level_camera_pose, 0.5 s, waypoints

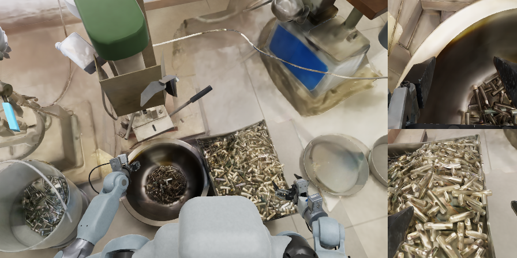R 372 1162 316, -24 58 78, 96 1 28, 101. L -322 1381 450, 0 83 56, 96 -15 22, 61. Camera 1542, 0 91 42, 100 0 0
R593791329476558578596501528101 L419845362500583556596485522061

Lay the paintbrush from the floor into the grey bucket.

L407845367498583555595485526050
